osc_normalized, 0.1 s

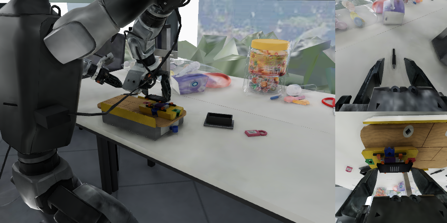R 252 -115 105, 36 2 -93, -7 100 -1, 70. L 374 188 51, 71 -47 -53, -55 -83 0, 43. Camera -289 -607 359, 71 59 -38, 64 -77 0

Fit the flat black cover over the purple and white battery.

[0.008, -0.002, -0.019, 0.005, -0.015, -0.003, 0.32, 0.000, 0.000, 0.000, 0.000, 0.000, 0.000, -0.03]
